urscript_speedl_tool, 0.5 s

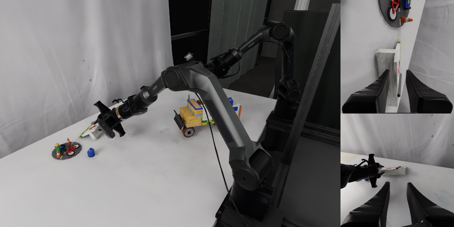R -5 291 855, -97 22 -9, -3 26 97, 26. L -290 438 724, -78 55 29, -54 -83 12, 26. Camera 497, 0 47 88, 100 0 0

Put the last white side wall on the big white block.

speedl(in_tool([0.000, 0.000, 0.000, 0.00, 0.00, 0.00]), a=5) # right
rq_move(188) # right
speedl(in_tool([0.001, 0.001, 0.028, 0.00, 0.00, 0.00]), a=5) # left
rq_move(187) # left
